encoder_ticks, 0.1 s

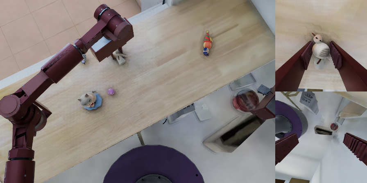R joints 155 -36 -112 -116 80 127 6, 317 -417 82, 0 1 -100, 63 -78 -1, 92. L joints -6 94 -6 -49 -83 88 -83, 591 80 18, -8 -5 -100, 51 -86 1, 32. Camera 224 45 1044, 19 -3 -98, -13 -99 0
3812,1639,775,727,2964,3496,2111,92,1976,3113,1983,1491,1105,3051,1106,32

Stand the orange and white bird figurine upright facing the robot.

3812,1639,775,727,2964,3496,2111,92,1966,3112,1978,1485,1101,3063,1102,24
